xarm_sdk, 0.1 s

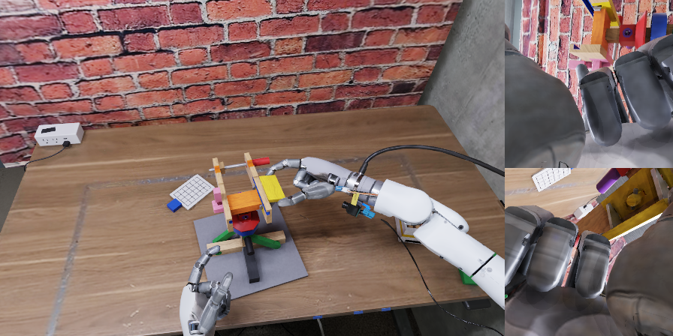R 504 -66 226, -16 86 -49, -99 -12 11, 73, tips -68 -125 232, -67 -213 232, -26 -147 133, -5 -150 127, 11 -158 120. L 345 71 219, 40 -80 45, 88 19 -44, 75, tips -84 126 218, -84 215 217, -34 149 119, -14 153 120, 4 157 115. Camera 41 66 873, 64 -10 -76, -15 -99 0
right.set_servo_cartesian([504.5, -65.6, 226.2, 167.6, 60.1, -94.0])
right.set_gripper_position(663)
right.move_thumb(-68.2, -124.6, 232.1)
right.move_index(-66.7, -212.8, 232.1)
right.move_middle(-26.2, -147.2, 132.5)
right.move_ring(-5.1, -150.0, 127.0)
right.move_little(11.4, -158.2, 120.4)
left.set_servo_cartesian([344.8, 71.3, 219.4, -44.2, 51.1, -114.7])
left.set_gripper_position(682)
left.move_thumb(-84.1, 125.6, 217.5)
left.move_index(-84.0, 214.8, 217.1)
left.move_middle(-33.8, 149.3, 119.4)
left.move_ring(-14.3, 153.1, 119.5)
left.move_little(3.8, 157.1, 114.7)

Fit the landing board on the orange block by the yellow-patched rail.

right.set_servo_cartesian([503.6, -65.6, 220.4, 167.4, 60.1, -94.0])
right.set_gripper_position(278)
right.move_thumb(-68.2, -124.5, 232.1)
right.move_index(-66.6, -212.7, 232.1)
right.move_middle(-26.2, -147.2, 132.4)
right.move_ring(-5.1, -149.9, 127.1)
left.set_servo_cartesian([344.7, 71.4, 219.5, -44.3, 51.1, -114.8])
left.set_gripper_position(704)
left.move_thumb(-84.0, 125.8, 217.6)
left.move_index(-83.8, 214.4, 217.2)
left.move_middle(-33.8, 149.2, 119.5)
left.move_little(3.8, 157.2, 114.6)
